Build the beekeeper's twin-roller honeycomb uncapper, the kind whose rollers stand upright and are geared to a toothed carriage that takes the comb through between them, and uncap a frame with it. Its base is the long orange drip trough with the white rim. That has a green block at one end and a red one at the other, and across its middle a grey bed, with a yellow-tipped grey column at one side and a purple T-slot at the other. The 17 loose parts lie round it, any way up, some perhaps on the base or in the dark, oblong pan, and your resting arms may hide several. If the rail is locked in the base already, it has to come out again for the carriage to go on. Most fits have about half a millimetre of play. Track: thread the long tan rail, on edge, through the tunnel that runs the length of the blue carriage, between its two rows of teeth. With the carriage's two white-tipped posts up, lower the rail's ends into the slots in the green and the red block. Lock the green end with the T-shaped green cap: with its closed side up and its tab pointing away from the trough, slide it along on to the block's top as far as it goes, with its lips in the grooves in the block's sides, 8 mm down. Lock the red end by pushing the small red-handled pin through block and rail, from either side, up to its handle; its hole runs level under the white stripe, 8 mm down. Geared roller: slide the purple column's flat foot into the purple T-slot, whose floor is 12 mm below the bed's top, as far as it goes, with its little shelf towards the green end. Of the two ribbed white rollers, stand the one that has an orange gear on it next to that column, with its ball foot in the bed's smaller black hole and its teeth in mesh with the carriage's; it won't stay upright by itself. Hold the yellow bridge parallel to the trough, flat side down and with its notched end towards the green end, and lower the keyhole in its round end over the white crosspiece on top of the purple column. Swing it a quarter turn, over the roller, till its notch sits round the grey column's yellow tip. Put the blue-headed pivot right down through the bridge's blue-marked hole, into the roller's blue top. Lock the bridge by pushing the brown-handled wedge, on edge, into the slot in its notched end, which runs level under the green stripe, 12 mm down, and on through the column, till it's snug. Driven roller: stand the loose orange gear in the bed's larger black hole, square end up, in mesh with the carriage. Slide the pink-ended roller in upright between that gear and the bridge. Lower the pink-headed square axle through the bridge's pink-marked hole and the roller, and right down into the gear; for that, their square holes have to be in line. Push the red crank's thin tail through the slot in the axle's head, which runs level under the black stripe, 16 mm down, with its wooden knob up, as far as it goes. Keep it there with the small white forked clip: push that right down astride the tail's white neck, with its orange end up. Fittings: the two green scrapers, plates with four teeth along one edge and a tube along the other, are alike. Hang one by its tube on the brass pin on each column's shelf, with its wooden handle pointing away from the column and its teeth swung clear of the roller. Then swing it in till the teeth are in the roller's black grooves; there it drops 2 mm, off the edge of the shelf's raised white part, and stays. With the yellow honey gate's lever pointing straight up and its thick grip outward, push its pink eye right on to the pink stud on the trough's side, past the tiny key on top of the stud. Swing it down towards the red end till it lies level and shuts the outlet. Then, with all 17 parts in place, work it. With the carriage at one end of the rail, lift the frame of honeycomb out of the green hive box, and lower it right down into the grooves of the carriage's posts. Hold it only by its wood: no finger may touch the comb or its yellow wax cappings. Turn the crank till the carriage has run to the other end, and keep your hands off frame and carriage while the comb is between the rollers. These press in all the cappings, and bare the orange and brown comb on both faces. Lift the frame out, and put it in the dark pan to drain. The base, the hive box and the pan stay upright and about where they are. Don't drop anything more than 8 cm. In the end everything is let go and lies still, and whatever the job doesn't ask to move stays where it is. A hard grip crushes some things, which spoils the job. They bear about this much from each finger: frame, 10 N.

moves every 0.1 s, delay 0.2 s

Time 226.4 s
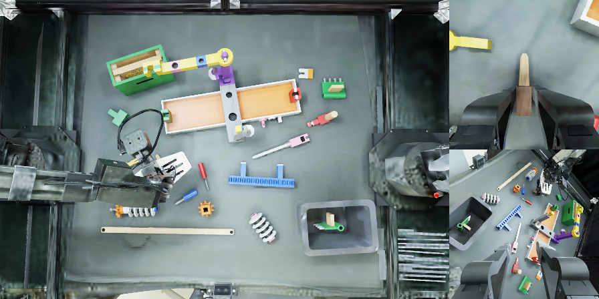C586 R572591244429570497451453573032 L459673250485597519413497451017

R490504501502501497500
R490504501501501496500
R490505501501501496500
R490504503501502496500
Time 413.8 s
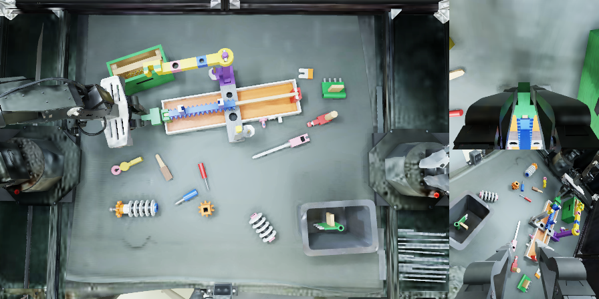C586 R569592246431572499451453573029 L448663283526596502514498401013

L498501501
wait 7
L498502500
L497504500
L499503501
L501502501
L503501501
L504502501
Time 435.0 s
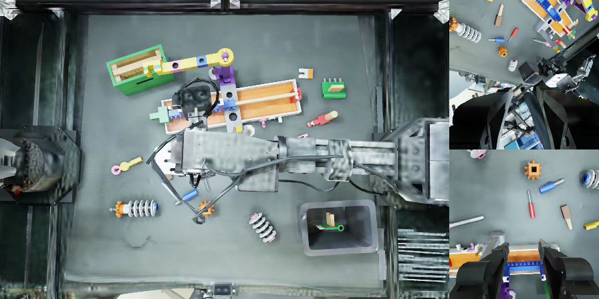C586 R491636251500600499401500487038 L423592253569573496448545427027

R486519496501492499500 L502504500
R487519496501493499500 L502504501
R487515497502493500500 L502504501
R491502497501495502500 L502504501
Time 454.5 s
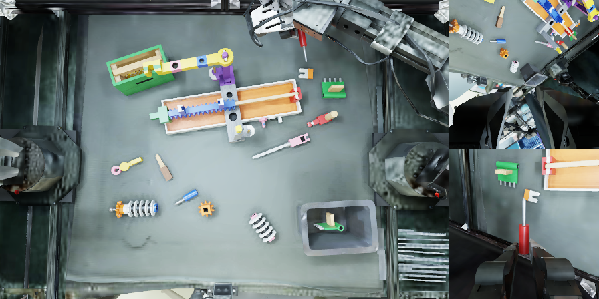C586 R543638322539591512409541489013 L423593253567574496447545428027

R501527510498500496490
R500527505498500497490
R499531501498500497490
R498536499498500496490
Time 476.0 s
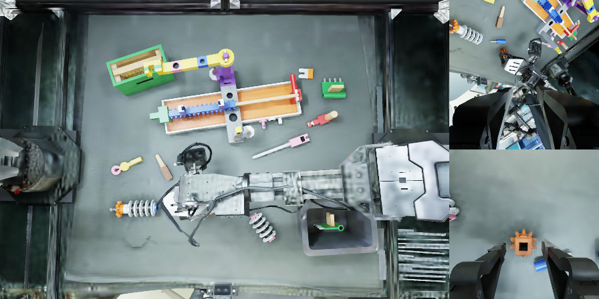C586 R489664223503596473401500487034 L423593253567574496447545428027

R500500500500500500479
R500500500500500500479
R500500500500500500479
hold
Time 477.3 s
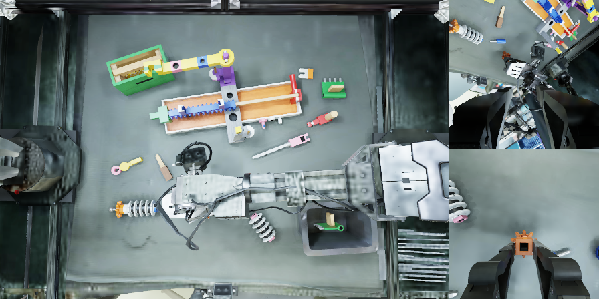C586 R490654223505596473401501487022 L423593253567574496447545428027

R489429535500518512490
R492433541500521512490
R495442543500523510490
R498449543500523509490
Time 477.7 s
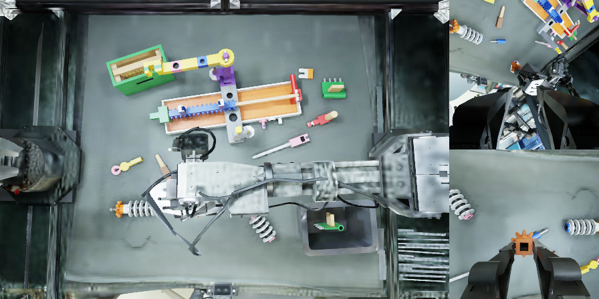C586 R487633231490596474401491505022 L423593253567574496447545428027

R501458542500523508490
R503465542499523507490
R506474543499523505490
R508481543498523504490
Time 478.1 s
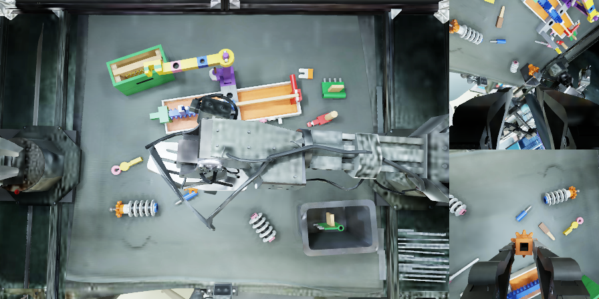C586 R486620243477595478406484531022 L423593253567574496447545428027

R510488542498523503490
R511492541498523503490
R513500541498523501490
R514504540498523501490
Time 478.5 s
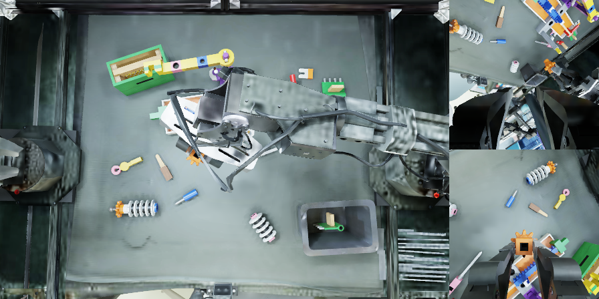C586 R488618256470594483419484556022 L423593253567574496447545428027

R515511537497522499490
R516516536497522499490
R513512527498516499490
R513516523498514499490
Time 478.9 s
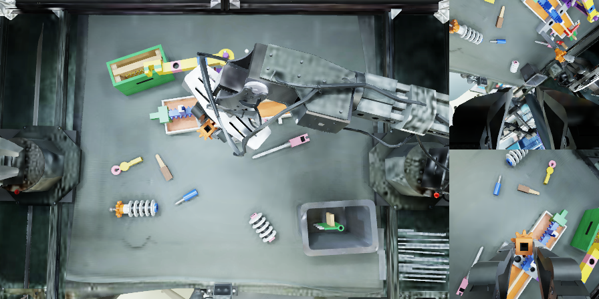C586 R492623268469594487436489576022 L423593253567574496447545428027

R514522521498514498490
R515524522498515498490
R515528520498513497490
R515530516498511497490
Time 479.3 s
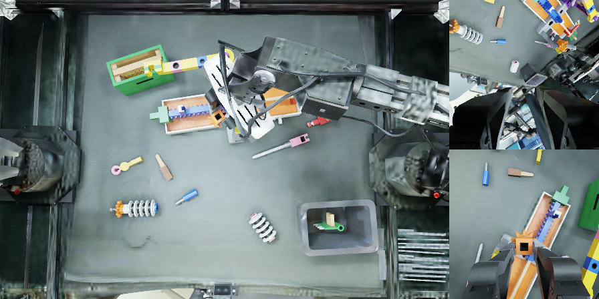C586 R495632274470595489448493585022 L423593253567574496447545428027

R514531514498510497490
R510523511498507498490
R508522509498505498490
R507523506498504498490
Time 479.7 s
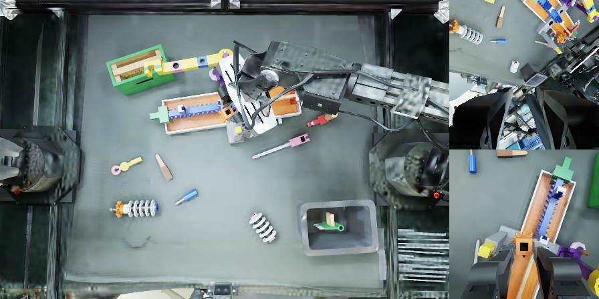C586 R500641278473596490456497590022 L423593253567574496447545428027

R506523505498504497490
R505520505499503498490
R504515505499503498490
R503513505
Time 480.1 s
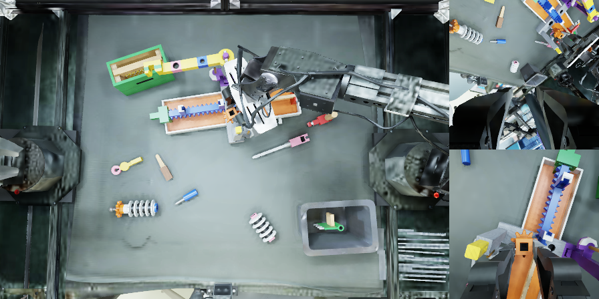C586 R501648278475596489458499591022 L423593253567574496447545428027

R502511505
R502511505
R502511506
R502509505
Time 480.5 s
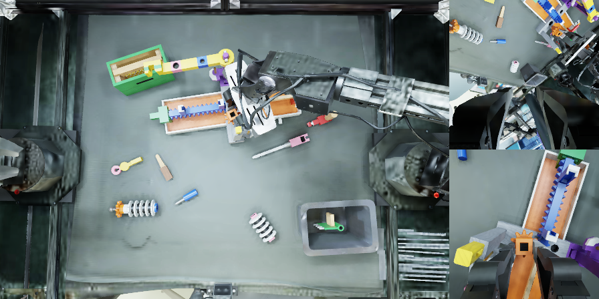C586 R501651278475596489459500591022 L423593253567574496447545428027

R501509505
R502510505
R502508505
R502505505
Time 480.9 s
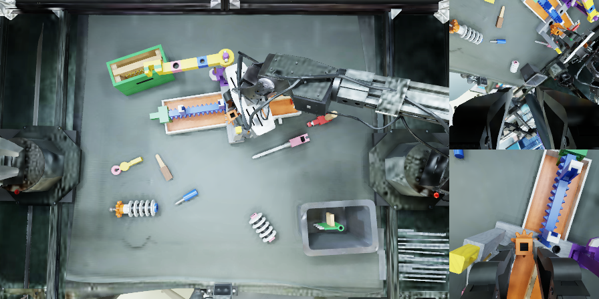C586 R501654278475596489459500591022 L423593253567574496447545428027

R501503505
R501503505
R501502503
R501501503
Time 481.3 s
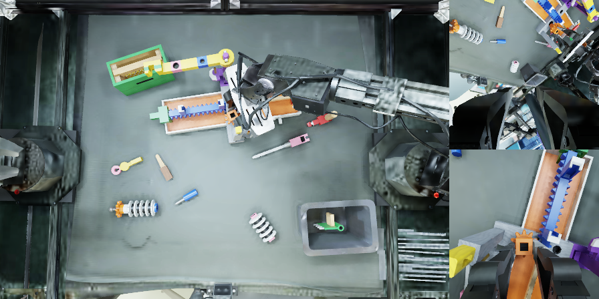C586 R502655279476596489460500592022 L423593253567574496447545428027

R501501503
R501501503
R500501503
R501501503
R501501502
R501501502
hold
hold
hold
R500501502
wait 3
R500502501
R500503501501501500490
R501504500501502500490
R501504499
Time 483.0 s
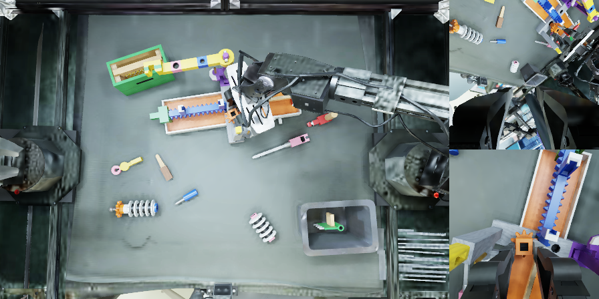C586 R502656280475596489461500592022 L423593253567574496447545428027

R501502499
R500501499
hold
hold
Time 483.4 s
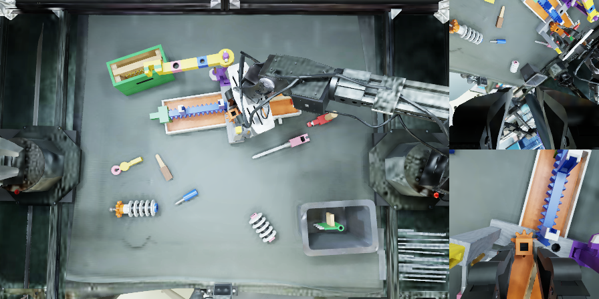C586 R502657280475596490462500592022 L423593253567574496447545428027

hold
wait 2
R500501499
R501503499
R500503499
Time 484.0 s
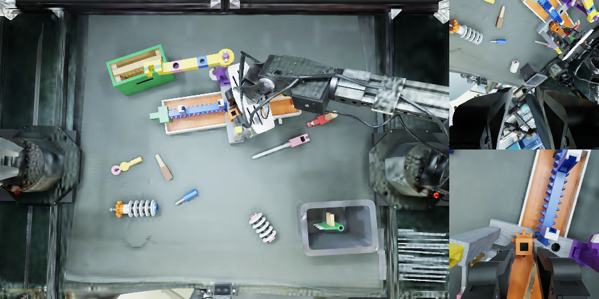C586 R502657280475596491462499593022 L423593253567574496447545428027

R499504499
R499503499
R500503499
hold
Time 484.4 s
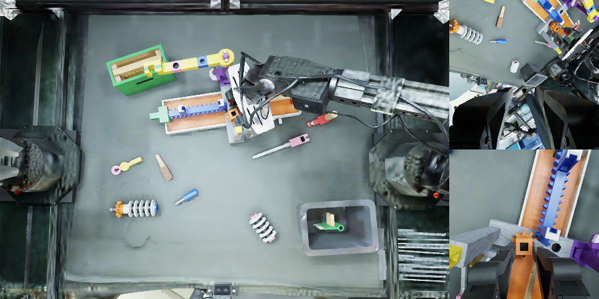C586 R502658280475596491463499593022 L423593253567574496447545428027

hold
hold
R500503500500500500507
R500506500
R500507500
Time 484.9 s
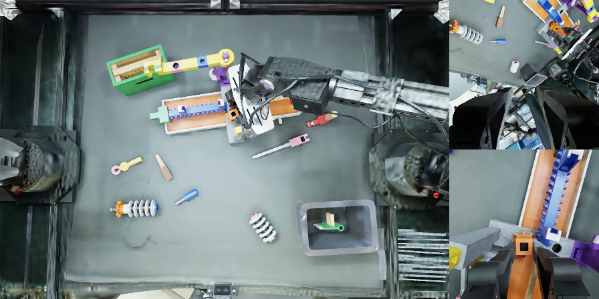C586 R502658280475596491463499593022 L423593253567574496447545428027

R500506500
R500505500
R500504500
R500503500
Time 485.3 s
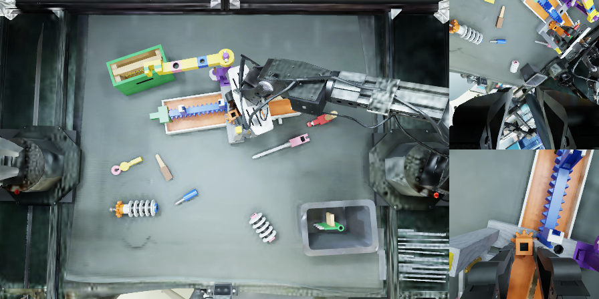C586 R502660280475596491463500593022 L423593253567574496447545428027

R501503499
R500500500
R500500500
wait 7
R499500499500500500514
R499500499500500500506
R500500500
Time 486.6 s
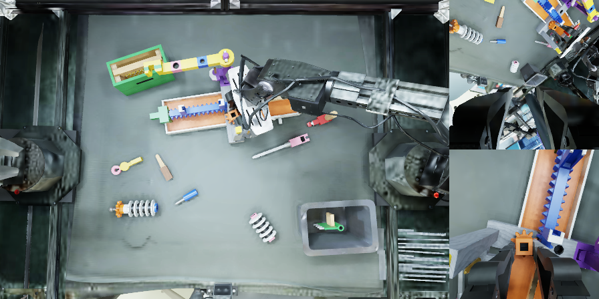C586 R502660280475596491463500593026 L423593253567574496447545428027

hold
hold
hold
hold
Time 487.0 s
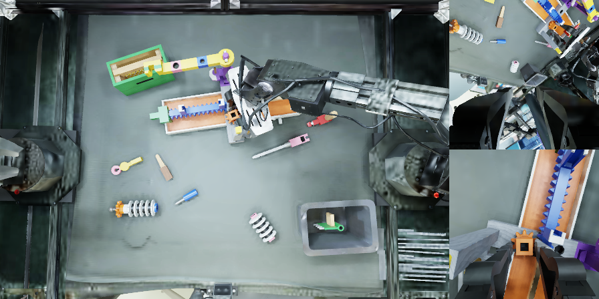C586 R502660280475596491463500593028 L423593253567574496447545428027

R503485501 L504506498503506502500
R506471503 L508514497507512504500
R509459502501500502500 L510518498508513505500
R507451501502499504500 L510518496507513505500
R507451501502499504500 L508516496506512505500
R508453497502499505500 L507516496507511504500
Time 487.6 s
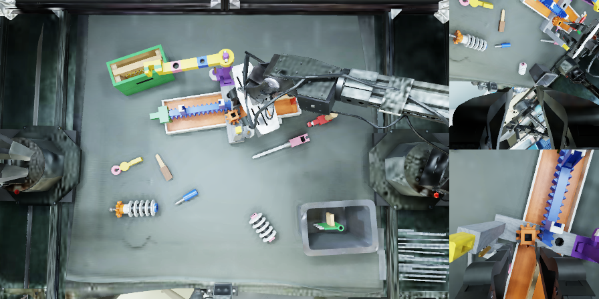C586 R505652279476597490462500592028 L426597252563577493435549442027

R509453494503498507500 L507515496507511504500
R510455492504498507500 L507515494507512504500
R514460488503497506500 L506516494507513504500
R516462485503497505500 L506515494508513504500
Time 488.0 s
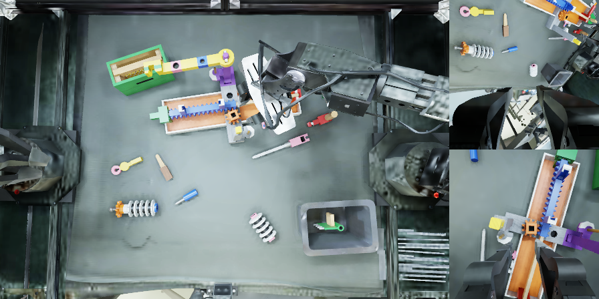C586 R509637277471595492460495592028 L428602251559580492426550456027

R517464483503496505500 L505515494507513504500
R519465482503496506500 L505516493507513504507
R520465482503496506500 L505515494507513503507
R520467483503496506500 L505515493507513503500
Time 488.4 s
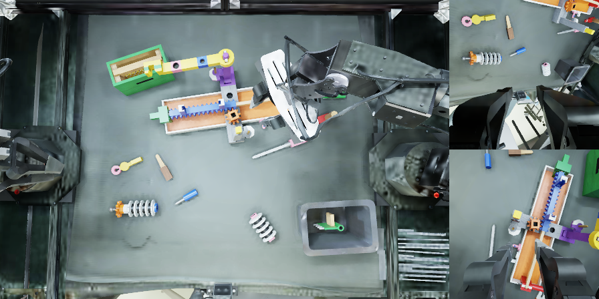C586 R515624273465594494457489590028 L430606249554584490418550472030

R522470482503496506500 L504515493508513503500
R524471482504496506500 L504515493508513503500
R524472482504496505500 L503515492507513503500
R525474482504495505500 L503515493507513503505
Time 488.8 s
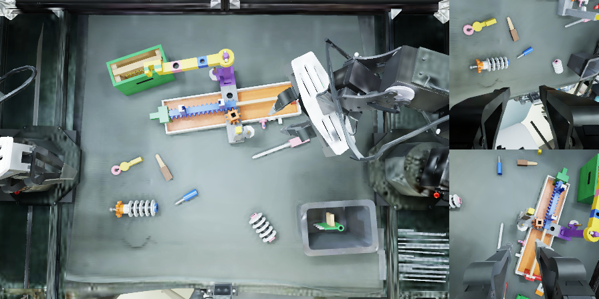C586 R523613267458591497455483588028 L432611246550586490413549490034

R527476482503495506500 L503515493507514503505
R527478483503496506500 L502514493507514502500
R529480482503496506500 L502514493507513502500
R530482482503495506500 L501515492508514502500
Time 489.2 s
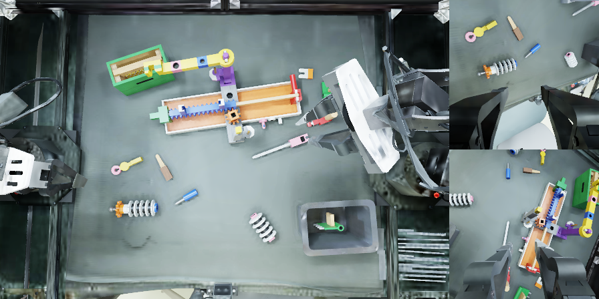C586 R533603261451587498453475585028 L433616244545589489412546507038

R529484483503496506500 L501514492508514502500
R531486484503496506500 L501514492507514502505
R532488484504495506500 L501514493507513502505
R532489485503495505500 L501514494507513502500
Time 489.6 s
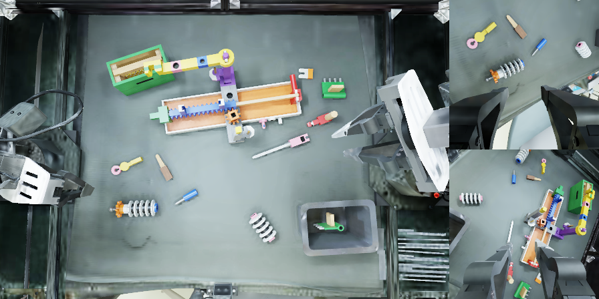C586 R545596255444583500452467581028 L434620241541591490413542525040

R533493485503495505500 L500514493507514502500
R534495485503495506500 L500514493507514502500
R532497486503495506500 L500513493507513501500
R529500488503496505500 L499515491508516501505
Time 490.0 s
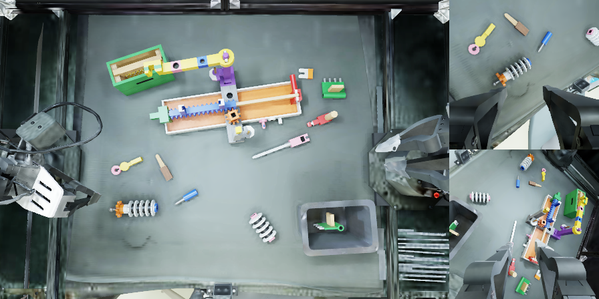C586 R558592250436577500451459577028 L435625238537592491417537542042

R528501489503496505500 L499518490509519502500
R517503493502497502500 L498519490509520502500
R505504497 L498519490509520502500
R498504501 L498519490509520502500
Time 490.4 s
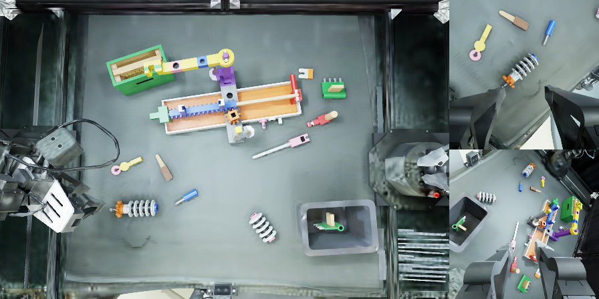C586 R569591245430571499451453574028 L435631235533594493427530562046

R497504500 L498519490509520501500
R497503500 L497520490509520501500
R497504500 L497519490509521501500
R496503500 L496519490509521501500
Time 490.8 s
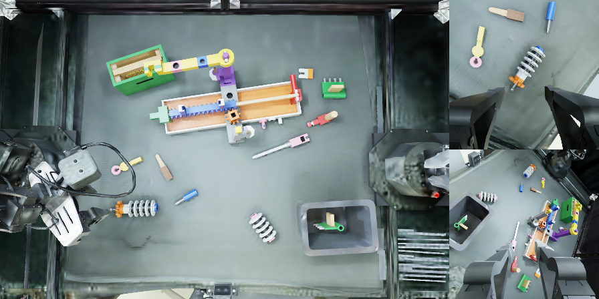C586 R570591246430571499452453574028 L434638231529596495444521580046

R496504500 L495519491509521501500
R496504500 L495519491509521501500
R496504500 L495519491508521501500
R496504500 L495521491508520501500
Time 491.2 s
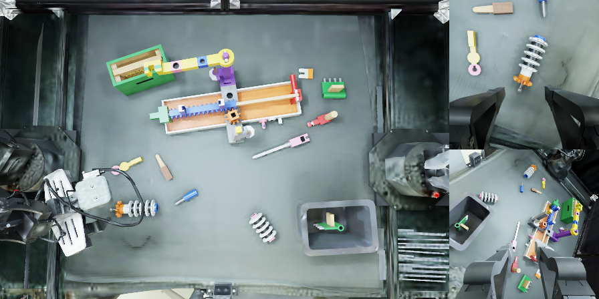C586 R570591246430571499452453574028 L433645228526597499466510593046

R496504500 L496521492508519501500
R496504500 L497514494505514500500
R496504500 L499511496503509500500
R496504500 L500511498502506500500
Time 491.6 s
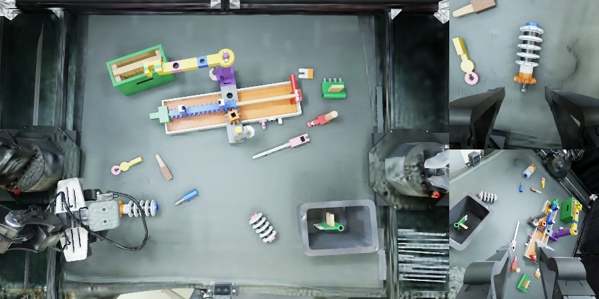C586 R570591245430571499452453574028 L431652225524597502487501599046

R496504500 L500511498502506500500
R496504500 L499510499502505500500
R496504500 L500508499502504499500
R496504499 L499504499501503499500
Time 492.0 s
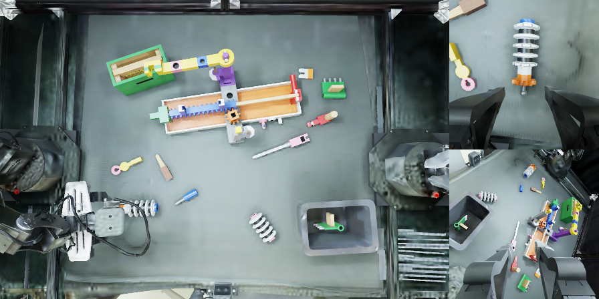C586 R570591246430571500452453574028 L432656224523597503492499600046

R496504500 L499504499
R496504499 L500505499
R496504500 L501506500
R496504500 L501504500
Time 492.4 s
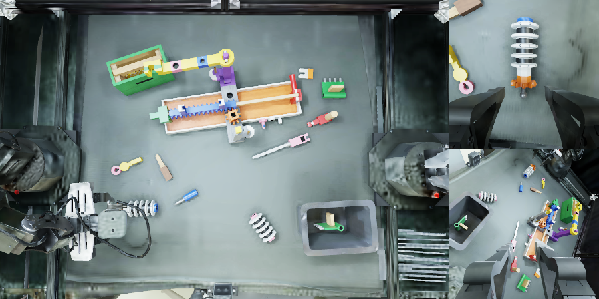C586 R570591246430571500452453574028 L432658224524597503494498600046

R496504500
R496504500
R496504500
R496504500
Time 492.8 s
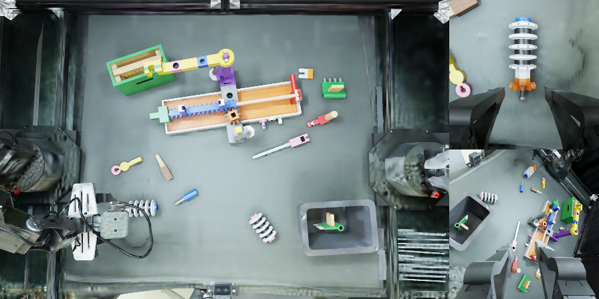C586 R570591246430571499452453574028 L432659223524597503495498600046

R496504500
R496504500
R496504500
R496504500
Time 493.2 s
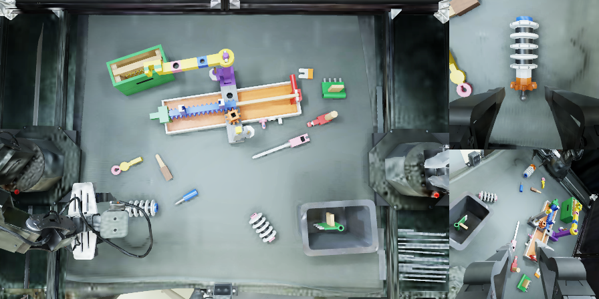C586 R570591245430571499452453574028 L432659224524597503495498600046

R496504500
R496504500
R496504499
R496504500
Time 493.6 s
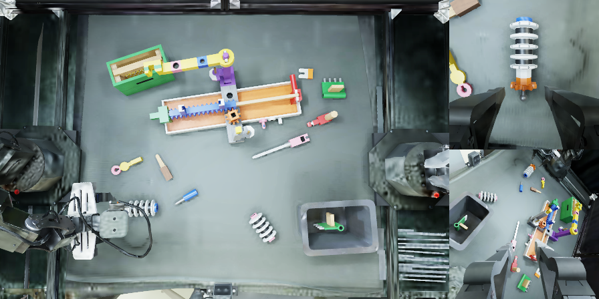C586 R570591246430571500452453574028 L432659224524597503495498600046

R496504500
R496504500
R496503500
R496504500
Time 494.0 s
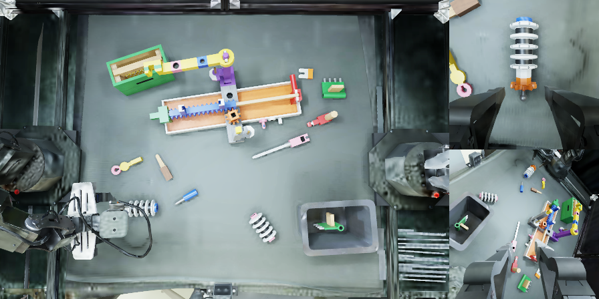C586 R570591245430571499452453574028 L432659224524597503495498600046

R496504500
R496504500
R496504500
R496504500
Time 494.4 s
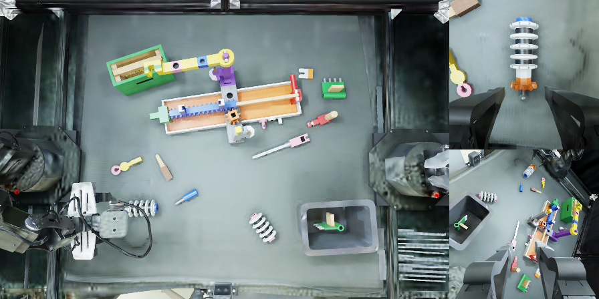C586 R570591246430571499452453574028 L432659224524597503495498600046

R496504501
R496504500
R496504500
R496503500
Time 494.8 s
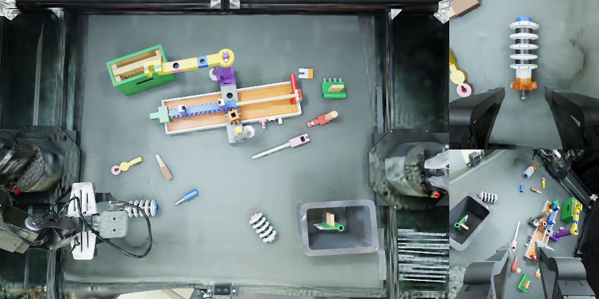C586 R570591245430571499452453574028 L432659224524597503495498600046

R496504500
R496504499
R496504500
R496504500 L500503500
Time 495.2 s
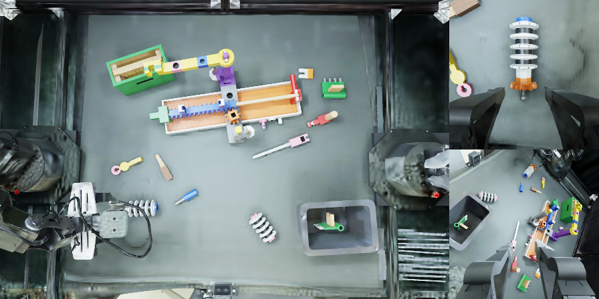C586 R570591246430571500452453574028 L432659224524597503495498600046

R496504500 L500505500
R496504500 L501507500
R496504500 L502507501
R496504500 L502507501
R496504500 L502507501
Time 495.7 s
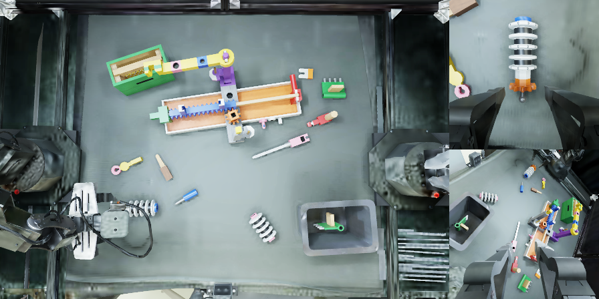C586 R570591246430571500452453574028 L432661223524597502496499600046

R496503500 L502508501
R496504500 L502508502
R496504500 L502508502
R496504500 L502507502
